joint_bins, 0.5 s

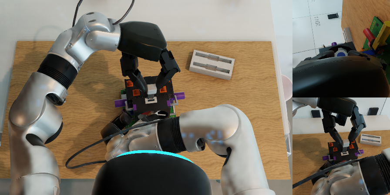R joints -80 -4 98 3 -56 -24 63, 258 14 108, 68 -69 -24, -7 27 -96, 22, tips -30 70 134, -29 99 126, -56 40 57. L joints -71 33 -54 45 -14 -44 -51, 295 21 208, -51 -15 -85, 22 -98 4, 16, tips 0 71 130, 4 94 132, 43 42 57. Camera 0 0 859, 38 4 -92, 9 -100 -1

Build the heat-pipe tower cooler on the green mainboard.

128 128 128 128 128 128 128 0 128 128 128 128 128 128 128 128 128 127 130 129 119 126 137 127 0 128 128 128 128 128 128 128 128 128
